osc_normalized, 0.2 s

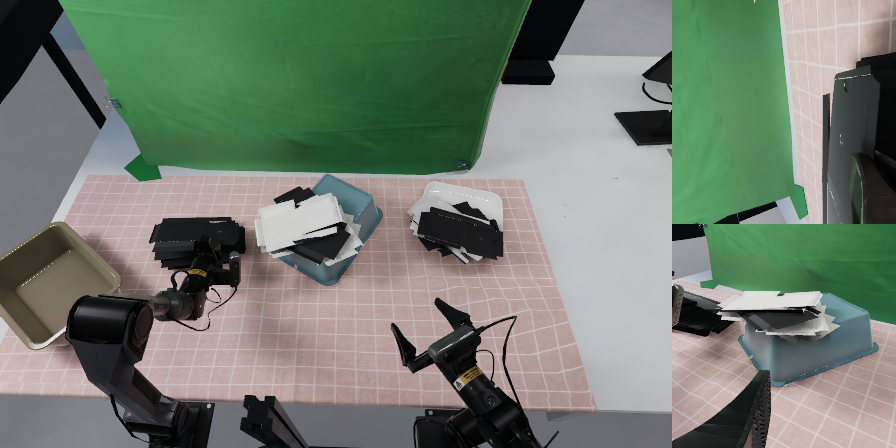R 174 -195 220, 85 50 -16, 51 -86 0, 100. L 404 279 92, 93 -1 -38, -37 13 -92, 0. Camera -101 -39 941, 56 1 -83, 2 -100 0

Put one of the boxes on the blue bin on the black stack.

[0.000, 0.000, 0.000, 0.000, 0.000, 0.000, -1.00, 0.001, 0.003, -0.048, -0.004, 0.005, 0.001, 0.99]
